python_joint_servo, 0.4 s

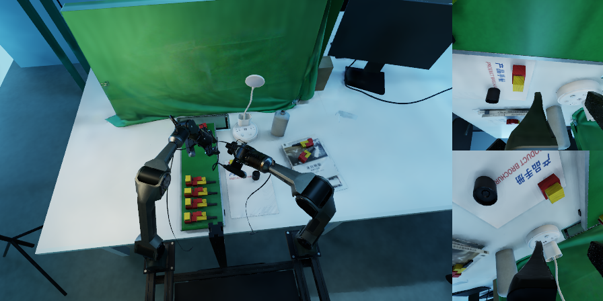R joints 44 98 -75 -30 51 -91, 357 -75 158, 54 -2 -84, 44 86 27, 60. L joints -25 120 -104 -26 61 -110, 425 34 113, 9 -49 -86, 99 15 2, 57. Camera -173 15 1040, 53 -3 -85, -8 -100 -2
right.servo_j([0.771, 1.704, -1.317, -0.527, 0.888, -1.586])
right.gripper.move(0.060)
left.servo_j([-0.442, 2.101, -1.809, -0.456, 1.061, -1.919])
left.gripper.move(0.057)

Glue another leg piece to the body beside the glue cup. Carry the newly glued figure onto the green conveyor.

right.servo_j([0.563, 1.670, -1.396, -0.515, 0.965, -0.813])
left.servo_j([-0.626, 2.114, -1.777, -0.450, 1.014, -1.960])
left.gripper.move(0.058)
